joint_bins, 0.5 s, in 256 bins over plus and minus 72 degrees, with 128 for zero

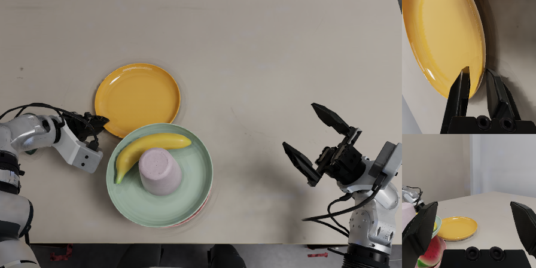R joints -5 -41 -12 9 61 -1 69, 294 -192 218, 54 77 35, 82 -57 -2, 81. L joints -49 50 -34 63 52 -64 -17, 360 193 24, 46 -50 -73, -50 53 -68, 18. Camera 89 -42 685, 37 2 -93, 6 -100 0

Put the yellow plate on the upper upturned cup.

128 128 128 128 128 128 128 255 130 129 129 125 126 129 127 0
